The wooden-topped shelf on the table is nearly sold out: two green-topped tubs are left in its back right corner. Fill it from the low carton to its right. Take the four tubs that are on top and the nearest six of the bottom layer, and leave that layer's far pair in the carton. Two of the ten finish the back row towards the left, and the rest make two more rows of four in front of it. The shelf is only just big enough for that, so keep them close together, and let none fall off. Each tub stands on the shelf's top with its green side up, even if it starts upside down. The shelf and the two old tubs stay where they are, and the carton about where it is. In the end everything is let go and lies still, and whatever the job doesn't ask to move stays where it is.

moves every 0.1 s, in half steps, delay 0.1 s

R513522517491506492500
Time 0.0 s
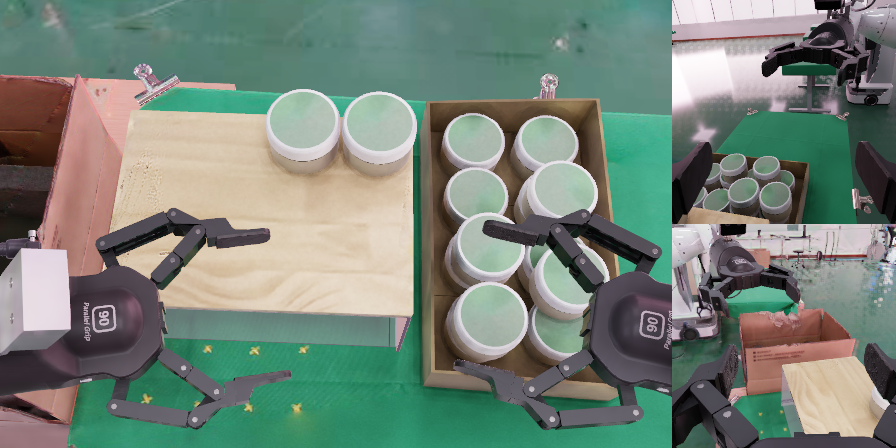C567 R525621291404509527527494596097e626622215 L498622290597514519518508402097e395622222

R528544532482510486500
R528542532486510487500
R528544532486510487500 L489510512496496507500
R532550535483512484500 L479522522491490513500e477464491
R535550538483512482500e513466507 L474522527493488515500e474458489
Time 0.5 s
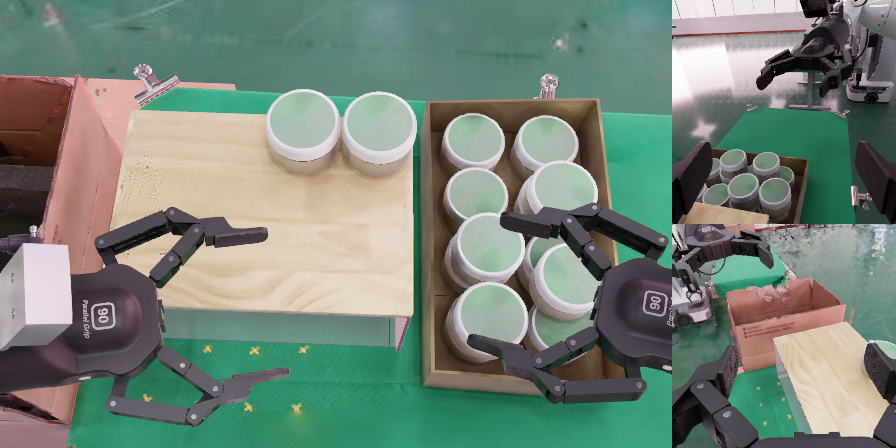C567 R531631298408522533534504594097e628618216 L497624291596517520519506402097e394621222

R535550538485512483500e511466508 L472522527493488517500
R537552540485514483500 L474522529493488517500
R535552540485514483500 L474524527493490517500
R535552540485516483500 L472522527493490517500
R535552540487516483500 L474522527493490517500
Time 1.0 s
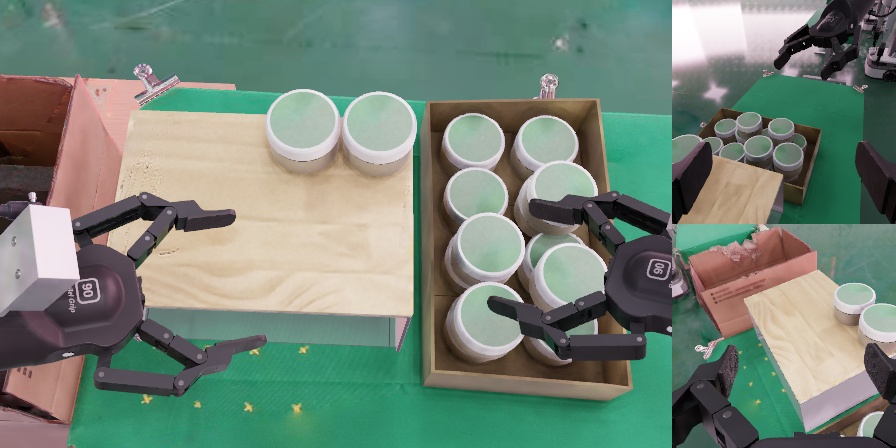C567 R540644308417541539547512588097e629612219 L491630298591532527529501404097e390612221

R535552538487514483500 L474522527493488517500
R535552540487514483500 L474522529493488515500
R533552539489516483500 L472522529493490515500
R533552539489516482500 L474522527493490517500
R533552539489516482500 L474520527493490517500e499470514
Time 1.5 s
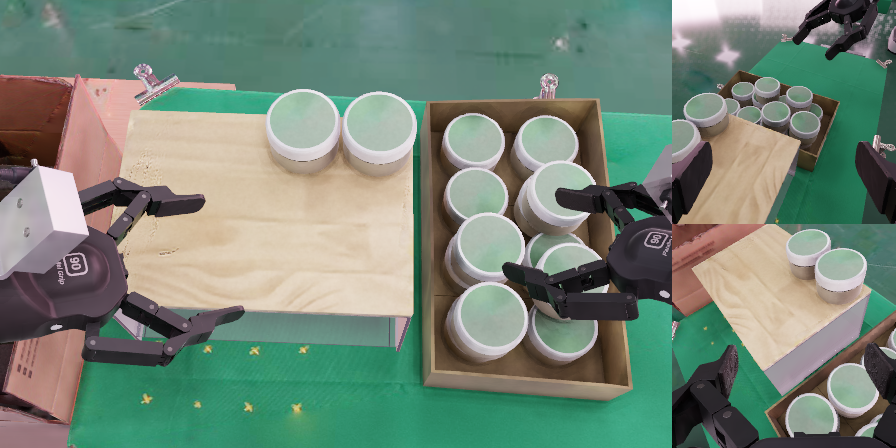C567 R550658317431557544561514578097e628609224 L484636305582547533539497408097e389607224

R532550541489516483500 L476520526493490517500e501470516
R533552539489516483500 L474518529493488515500
R518530524494508491500 L486508518498494510500
R518530522494508491500 L489514514496496509500
R528544532491514486500 L482520521493492513500
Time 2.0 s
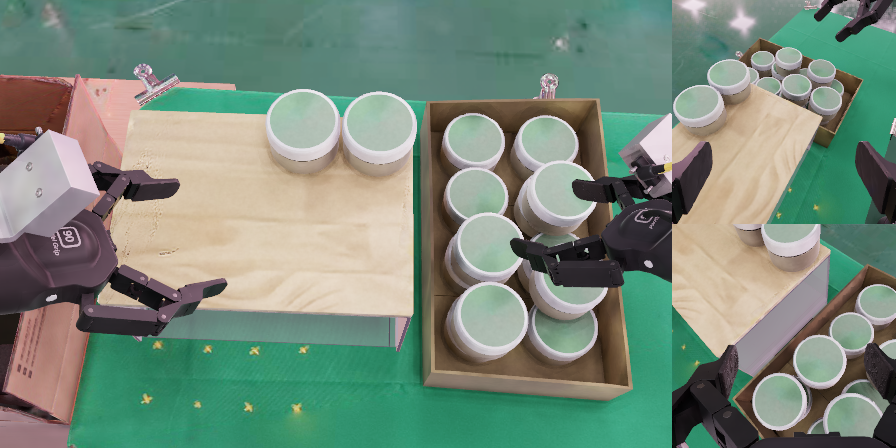C567 R557669326444569546572513568097e625607230 L479641310573558536547496412097e390601228

R533552537489516483500 L476522528493490517500
R520528524494510491500 L487510516496496509500
R520530524496510489500 L489510516496496509500e505476515
R530544535493516486500 L479520522493490515500e508468520
R531550537491518484500 L476518530493488515500
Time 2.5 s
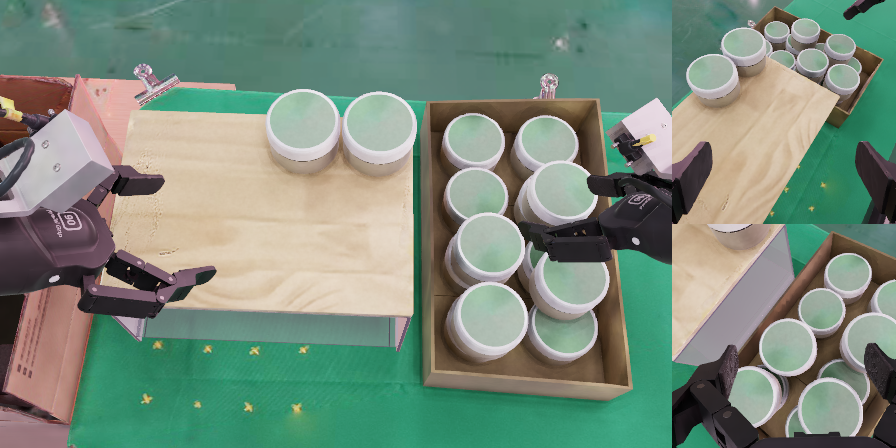C567 R564679333458578546582510557097e621606237 L474647315563569536553495416097e392597234

R531548539491520484500 L478518530493490515500
R533550539493520484500 L476524528491490516500
R529544537493518486500 L478518526493492517500
R526540532493516486500 L478520526493492517500e522462531
R519532526494514489500 L481520525491490514500e521460527
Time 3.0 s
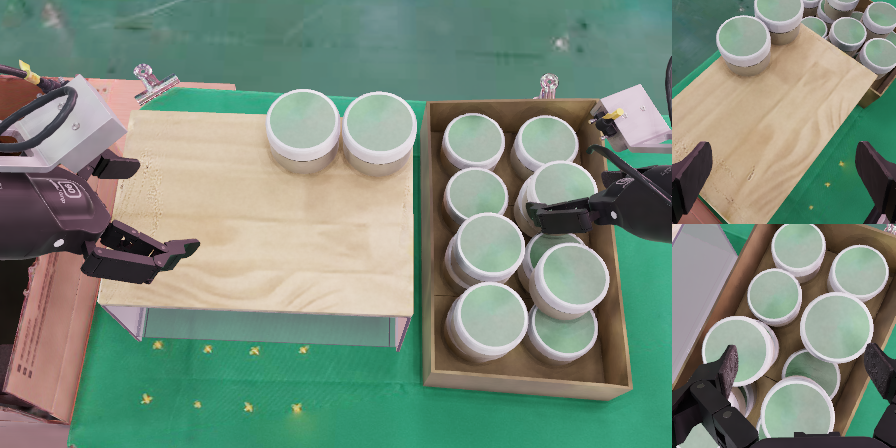C567 R572692342478586545592503540097e612606246 L467653322549580536562497421097e397591242

R518528520496512491500 L483512525494490511500
R513518517497508493500 L490506520498494510500
R507512514 L489510514496496509500
R506510511 L489510514494496507500
R507508507 L489508512497496505500e512474511
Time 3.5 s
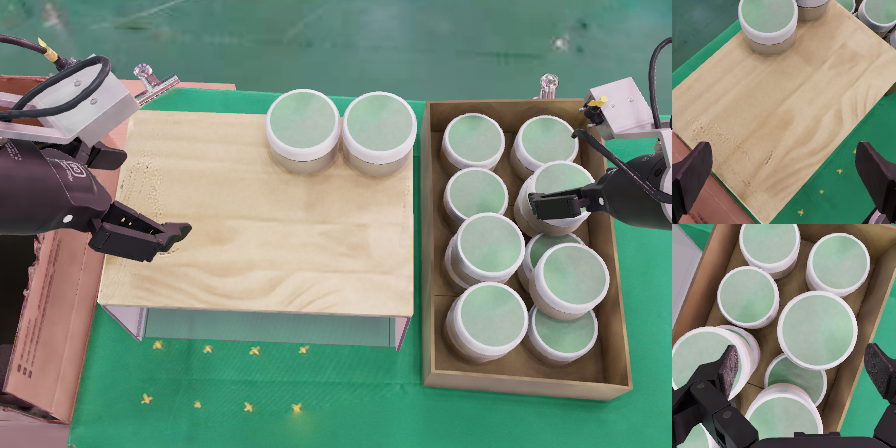C567 R576697346486589544594498533097e605605252 L463657327539586534567499426097e402585247

R503506505 L492508509497498505500e507472506
R501506504 L494502511497496505500
R501508504500502500500 L495502513499496506500
R501510504 L494506511499496506500
R499506504 L493506507
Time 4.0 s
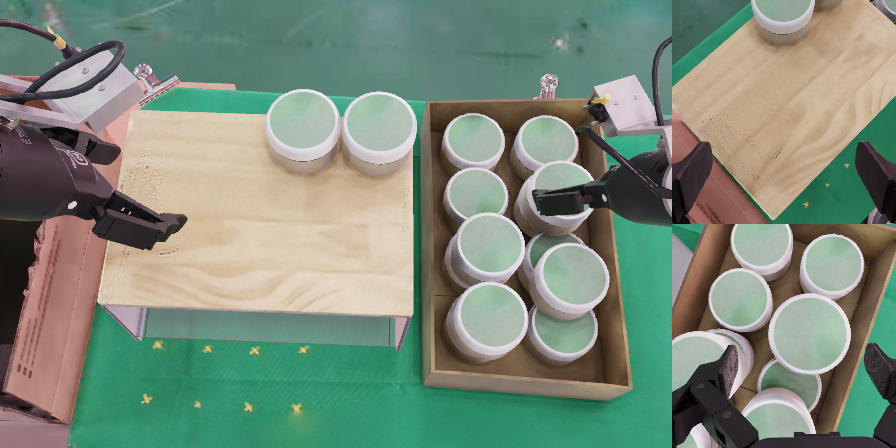C567 R577699348487589544595498532097e605606252 L461659329533588533570500428097e405581250

hold
Le502486500
Le502486500
L502494502
hold
